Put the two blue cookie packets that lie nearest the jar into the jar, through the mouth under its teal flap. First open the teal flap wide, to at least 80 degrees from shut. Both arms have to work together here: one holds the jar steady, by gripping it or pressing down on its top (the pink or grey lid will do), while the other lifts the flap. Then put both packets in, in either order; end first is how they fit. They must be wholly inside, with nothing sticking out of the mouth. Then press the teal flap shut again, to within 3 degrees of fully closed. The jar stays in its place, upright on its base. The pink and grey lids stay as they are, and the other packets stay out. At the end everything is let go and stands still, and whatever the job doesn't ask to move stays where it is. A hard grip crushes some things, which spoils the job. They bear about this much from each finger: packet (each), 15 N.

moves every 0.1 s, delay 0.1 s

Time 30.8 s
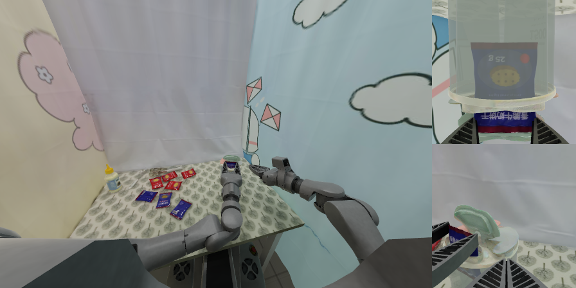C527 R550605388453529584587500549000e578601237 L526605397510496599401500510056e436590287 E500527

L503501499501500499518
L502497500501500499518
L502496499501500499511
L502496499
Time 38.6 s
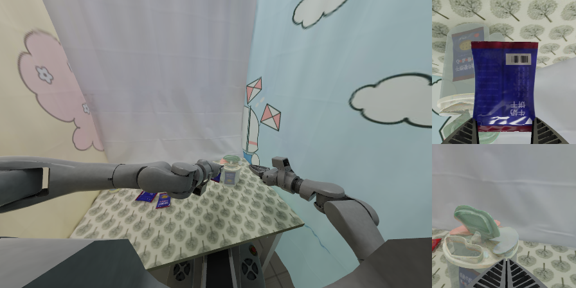C527 R550605388453529584587500549000e578601237 L507599385530541586407494536056e398541301 E500527

L538469515520492488500e544558511
L536476517517489490500e555560509
L532491513510489492500
L528497512505489494500
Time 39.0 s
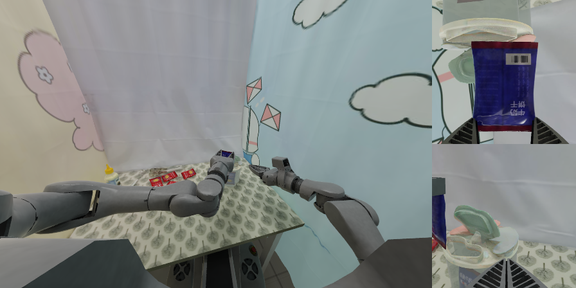C527 R550605388453529584587500549000e578601237 L520585394522510597403498523056e414561306 E500527

L517497510503492497500
L512503503501495499500
L504504501e511516492
L502505499
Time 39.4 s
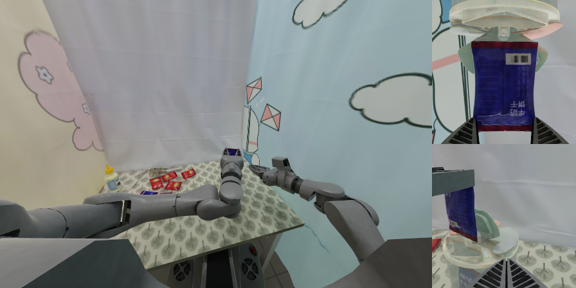C527 R550605388453529584587500549000e578601237 L526583398513504599401502513056e428571306 E500527

L500503499
hold
hold
hold
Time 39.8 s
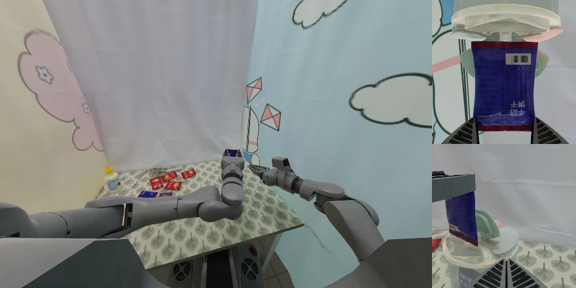C527 R550605388453529584587500549000e578601237 L526584397512505599401502512056e429573305 E500527

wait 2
L500503500
L500505499
L500511498e500516485
L500516497e500522479
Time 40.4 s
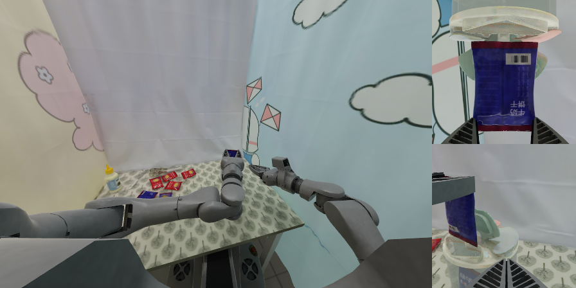C527 R550605388453529584587500549000e578601237 L526584398512504599401501512056e429574304 E500527

L501529494
L501531495
L500528497e503519480
L500527498e503521476
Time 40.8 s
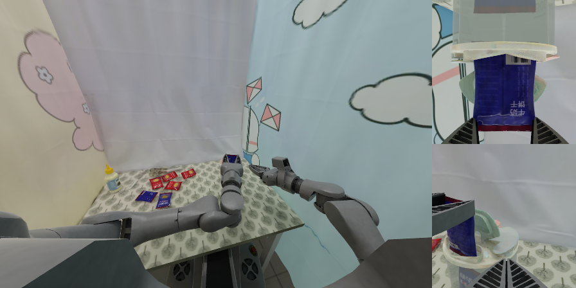C527 R550605388453529584587500549000e578601237 L526593397512504599401501512056e430580298 E500527

L501530495
L501525496
L501517499
L501515499e504512484
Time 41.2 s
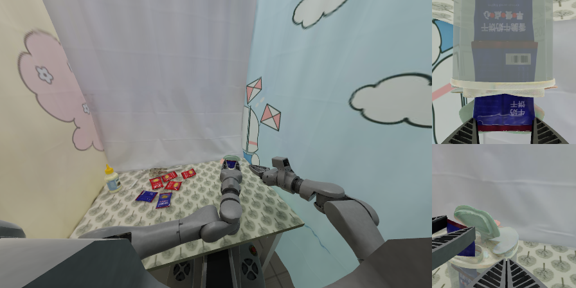C527 R550605388453529584587500549000e578601237 L526602396512505599401501512056e431586291 E500527

L501510499e503513482
L501514496
L501509497499501501518
L500502500500500500518
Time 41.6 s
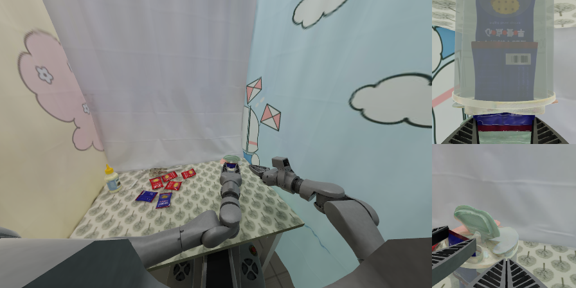C527 R550605388453529584587500549000e578601237 L526606396512505599401501512059e433589287 E500527

L500500500500500500511
hold
hold
hold
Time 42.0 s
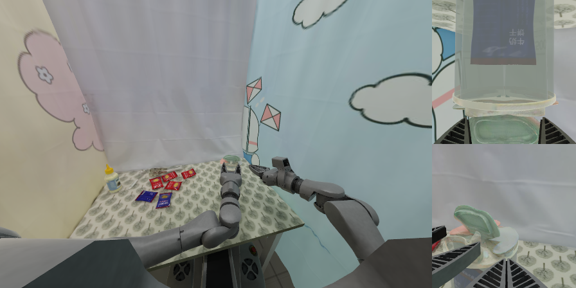C527 R550605388453529584587500549000e578601237 L526606396512505599401501512073e432589287 E500527

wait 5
L500494501497502501495
L501488502493505502495
L501474505487509505495
L501466506483513507495e471473519
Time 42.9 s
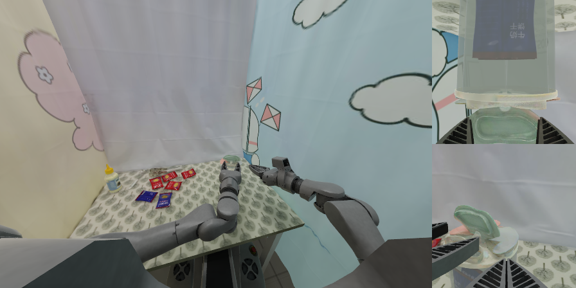C527 R550605388453529584587500549000e578601237 L526604396517514598401501517068e428586289 E500527

L503461511484514507495e478469525
L505471512484514507495
L505479524487512506495
L506486534490510505495
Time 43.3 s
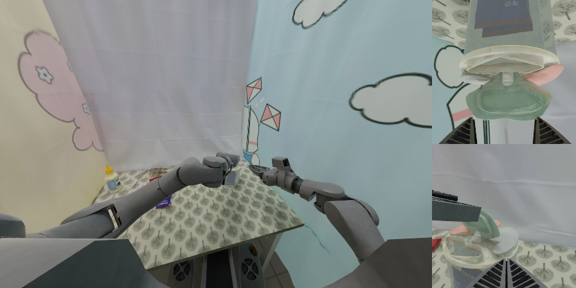C527 R550605388453529584587500549000e578601237 L527594400532540586406500535060e420574299 E500527

L504499533492506504495
L503504529495504503495
L503510514497502501495
L501513502499501501495
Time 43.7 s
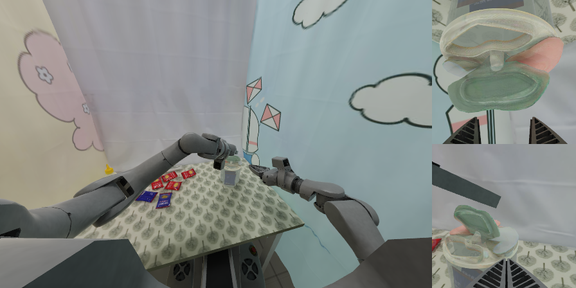C527 R550605388453529584587500549000e578601237 L529594411537550579409500542051e422564308 E500527

L499510489500500500495
L497506481500500499495
L496504478500500499495
L496505478500500500495
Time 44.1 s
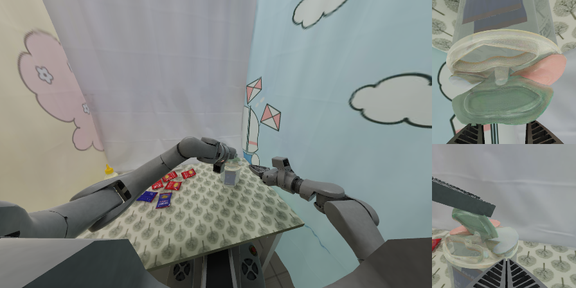C527 R550605388453529584587500549000e578601237 L529597407537550578410499544043e420565306 E500527

L496506480500499500495
L497507481499499500495
L498510483499500499495
L498512485500500499495
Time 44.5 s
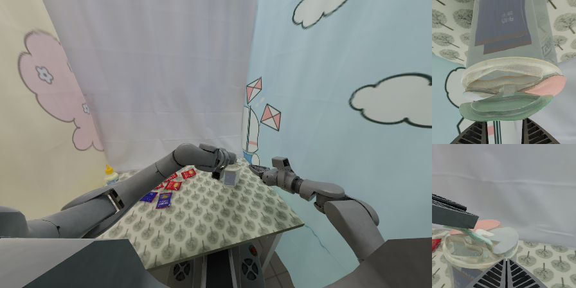C527 R550605388453529584587500549000e578601237 L527599399537550578410499543035e418569302 E500527

L497514489500499500495
L499516492499500500495
L498513497500500499495
L499511498500500499495
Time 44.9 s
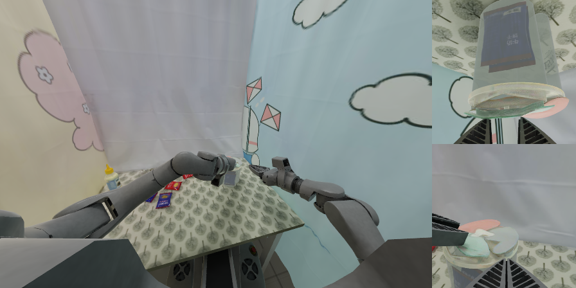C527 R550605388453529584587500549000e578601237 L527604395537550578410499543027e416571299 E500527

L500509499500499500495
L500506500500499500495
L500504501500500499495
L500503501500500499495
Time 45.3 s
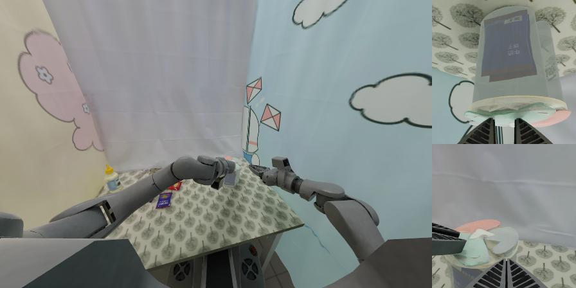C527 R550605388453529584587500549000e578601237 L527607394537550578410499543019e416572298 E500527

L499503501500499500495
L499502501500499500495
L499502500
L498502501
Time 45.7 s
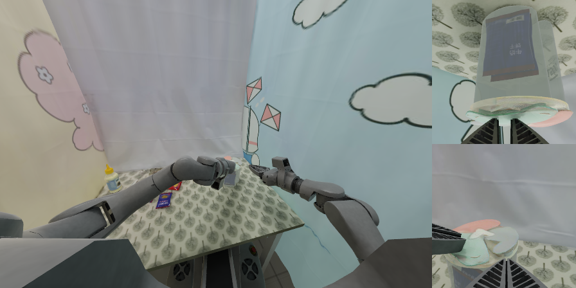C527 R550605388453529584587500549000e578601237 L527607394537550578410500543012e416572297 E500527

L499502501
L499502500
L499502500
L499502500
L499502500
L499502500
L499502500
L499502500
L499502500
L499500500
L499497500
L496494497500500500540
L495492493501500500540
L488495485503500499532
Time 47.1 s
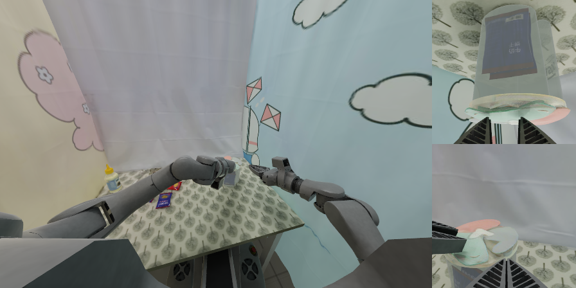C527 R550605388453529584587500549000e578601237 L526606394537549579409500542037e414572296 E500527

L483500477504501498513
L478503474504500497506
L477505473504500498500
L483505479503500498500
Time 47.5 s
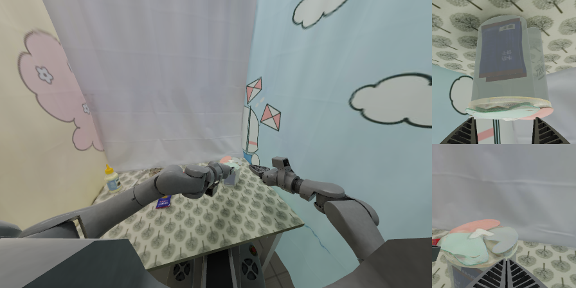C527 R550605388453529584587500549000e578601237 L519605386538544581410499543059e407573288 E500527

L488504485502500498500
L495501493
L499500497
L501497500
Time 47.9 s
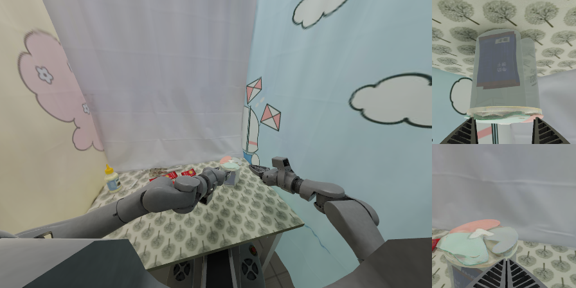C527 R550605388453529584587500549000e578601237 L515607381539542582409500543059e401572281 E500527

L501497500
L501497500
L501497500
L501498500
L500498501
hold
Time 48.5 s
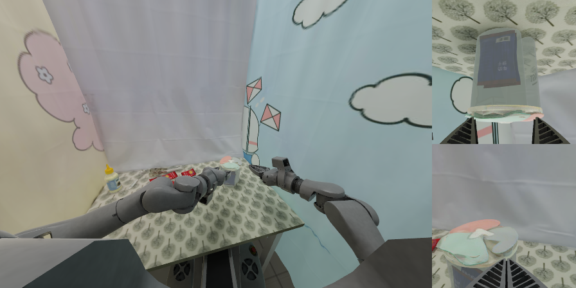C527 R550605388453529584587500549000e578601237 L515607381539541582410500543059e401572281 E500527

hold
hold
hold
hold
